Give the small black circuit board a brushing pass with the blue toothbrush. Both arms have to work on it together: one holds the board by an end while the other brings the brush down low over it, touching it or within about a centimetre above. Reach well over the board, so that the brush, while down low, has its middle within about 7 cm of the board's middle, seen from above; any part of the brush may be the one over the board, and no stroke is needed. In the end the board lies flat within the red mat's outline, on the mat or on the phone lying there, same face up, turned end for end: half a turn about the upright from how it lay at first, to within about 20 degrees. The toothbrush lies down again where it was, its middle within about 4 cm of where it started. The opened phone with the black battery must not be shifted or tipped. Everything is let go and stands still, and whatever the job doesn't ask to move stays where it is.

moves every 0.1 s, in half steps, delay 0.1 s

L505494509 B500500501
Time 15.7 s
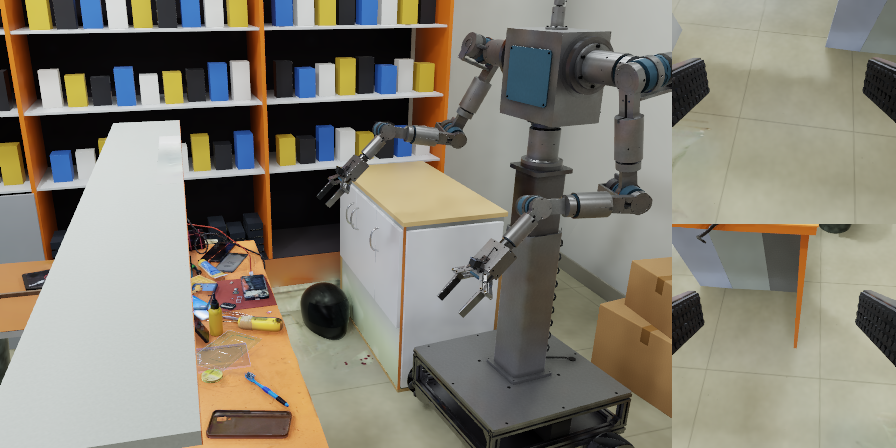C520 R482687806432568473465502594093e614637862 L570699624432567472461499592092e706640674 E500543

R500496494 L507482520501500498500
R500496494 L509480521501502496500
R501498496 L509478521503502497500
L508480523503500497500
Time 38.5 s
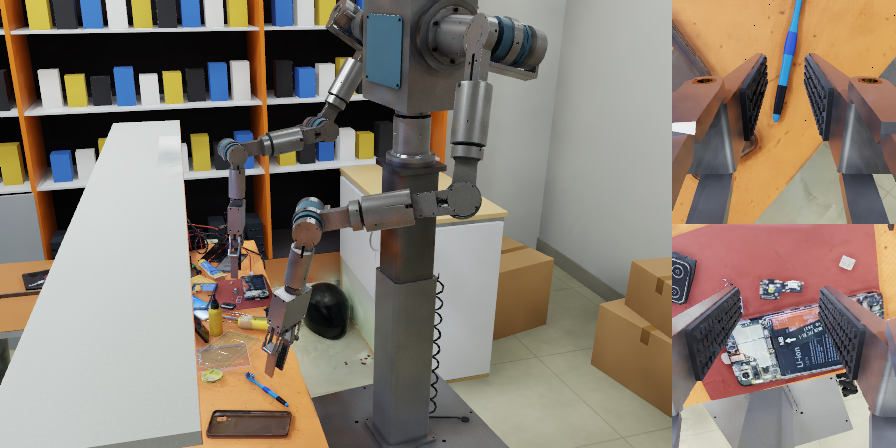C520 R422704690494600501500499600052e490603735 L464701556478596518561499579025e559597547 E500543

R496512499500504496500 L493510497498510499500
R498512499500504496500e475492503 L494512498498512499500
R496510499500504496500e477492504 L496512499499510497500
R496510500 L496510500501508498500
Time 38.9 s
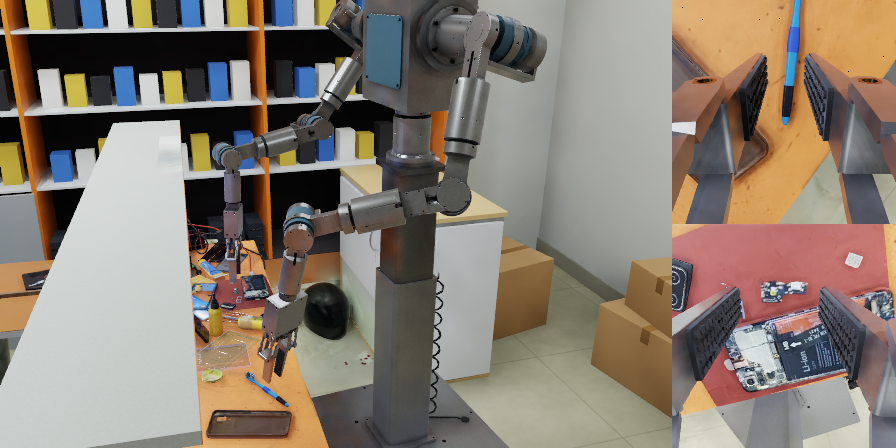C520 R422707689498600500504500600052e485601735 L463704555481596519568499574025e554596547 E500543

R498510499501502498500 L496510499500506500500
R500508500 L496508499500506500500
R500506500501502498500 L497506501498506499500
R500506500 L497506501
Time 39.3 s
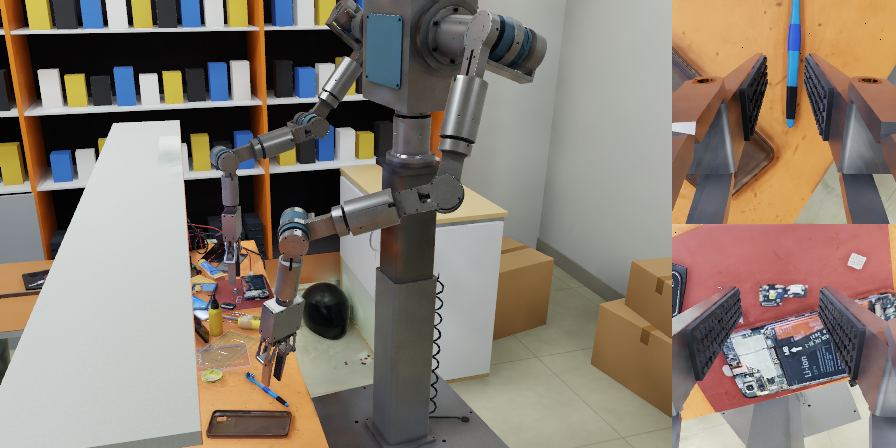C520 R422709689499600501505499600052e483600734 L462706556483597520571498570025e551594548 E500543

R498506499499502497500 L500506500500504500500
R498506499 L500506500500506500500
L498504499
R500502500 L498504499
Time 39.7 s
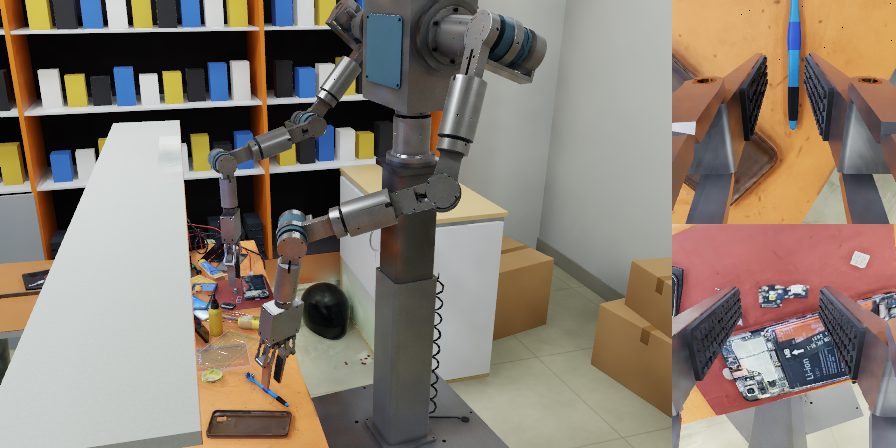C520 R421710689501600501507499600052e481599734 L462708555484597519574499568025e550594548 E500543

R500506500 L497504501
R500506500 L499504502
R500504500 L500506500
R500504500 L500506500
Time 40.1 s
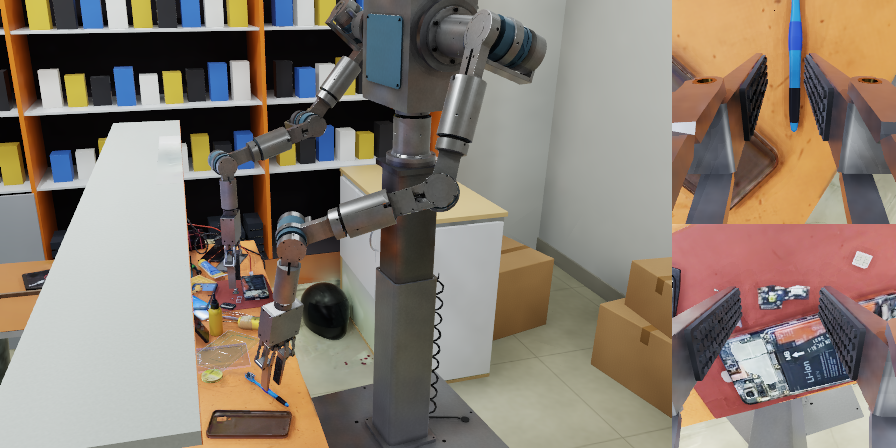C520 R422711689501600501506499600052e480599733 L462709555484597519574499568025e549594549 E500543

R500506500 L499506502
R500506500 L500506500
R497506501 L498506499
R497502501
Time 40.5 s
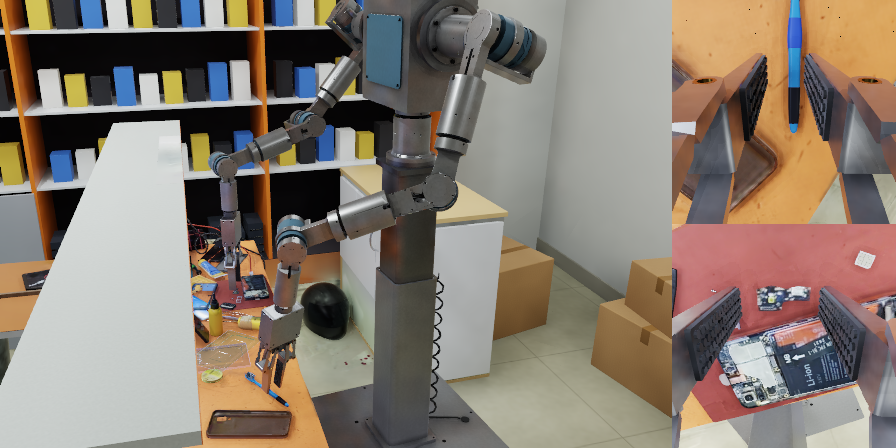C520 R422713689501600501506499600052e480599733 L462711555484597519574499567025e548594549 E500543

hold
hold
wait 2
Re484504524
Re464504546
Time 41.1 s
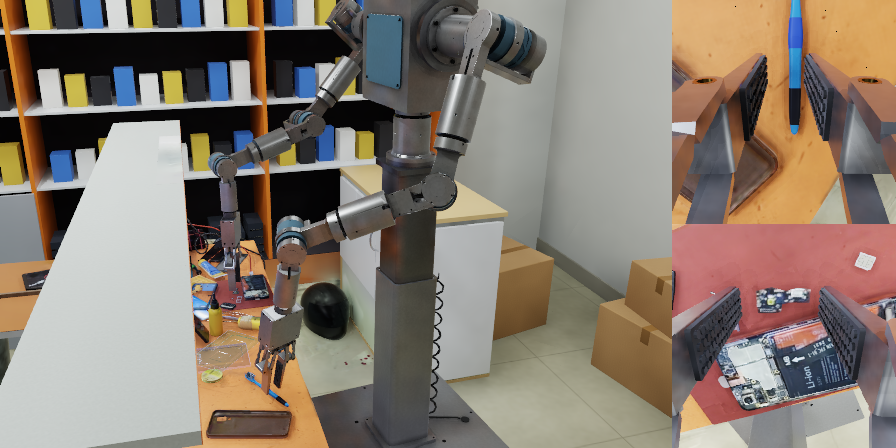C520 R421713689501600500507500600052e479598734 L462711555484597519574499567025e548594549 E500543

Re454498551
R498500506e446490550
R491500518502506501500e483496517
R481496527503510499500e476492523
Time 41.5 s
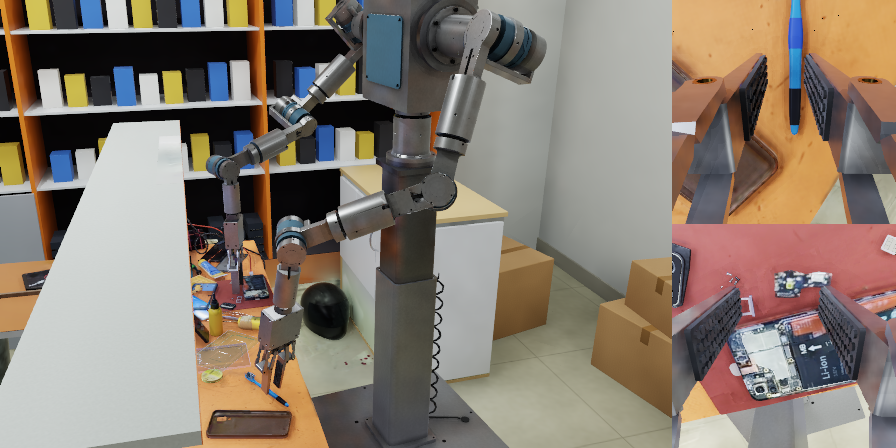C520 R423713687500600499503501600052e473599741 L462711555484597519574499567025e548594549 E500543

R482494519502510501500e485494511
R484496519e478494522
R491496507500506500500e494498504
R502502505e487496510
